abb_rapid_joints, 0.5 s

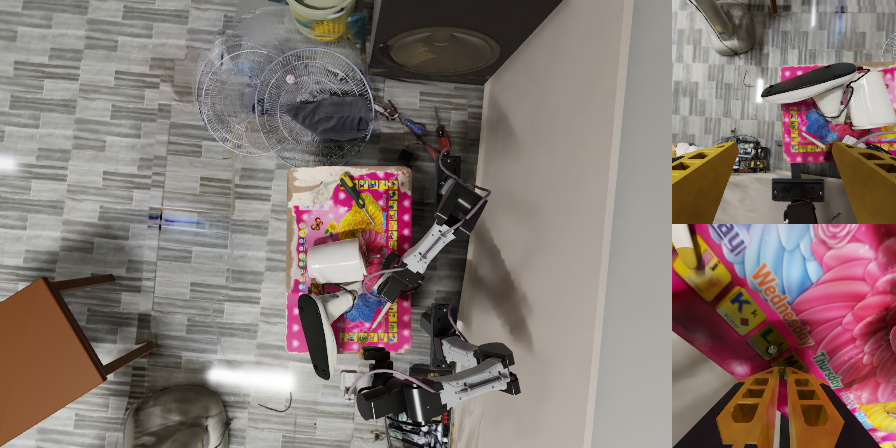R joints 58 105 61 -46 0 2, 161 24 16, 0 1 -100, 83 -56 0, 6. L joints 13 77 97 -84 5 12, 273 287 310, 44 1 -90, 1 -100 -1, 94. Camera 357 -47 1529, 0 -4 -100, -100 -4 0
T_ROB_R: MoveAbsJ [57.9,105.2,61.4,-46.2,0.3,2.4], vmax, fine, tool0;
T_ROB_R: g_MoveTo 6.1;
T_ROB_L: MoveAbsJ [12.6,77.1,97.3,-84.2,5.4,11.6], vmax, fine, tool0;
T_ROB_L: g_MoveTo 93.8;

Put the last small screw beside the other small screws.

T_ROB_R: MoveAbsJ [57.9,105.1,60.8,-45.4,0.7,2.3], vmax, fine, tool0;
T_ROB_R: g_MoveTo 16.2;
T_ROB_L: g_MoveTo 93.7;
